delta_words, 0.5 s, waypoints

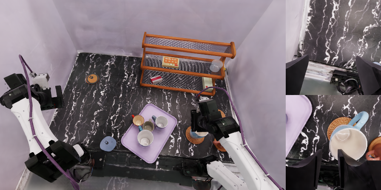R 275 747 257, -1 88 47, 100 1 2, 26. L -421 671 329, -9 86 50, 98 -1 18, 89. Camera 893, 1 86 50, 100 -1 0

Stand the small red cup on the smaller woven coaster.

R right 1 up 5 near 4 tipnear 1 open 1 L right 0 tipaway 0 open 1
